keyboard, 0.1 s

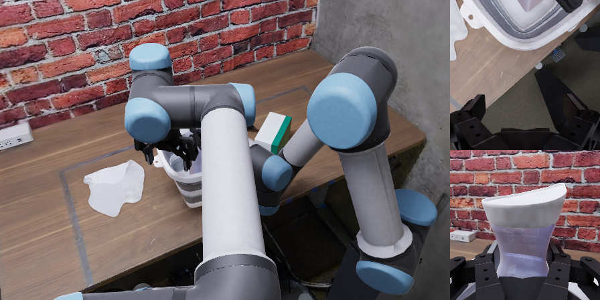R -70 688 803, -68 6 73, 73 0 68, 48. L -138 652 615, 1 100 0, 97 -1 -25, 85. Camera 958, 0 70 71, 100 1 0

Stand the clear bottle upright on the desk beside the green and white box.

R> r26 x40
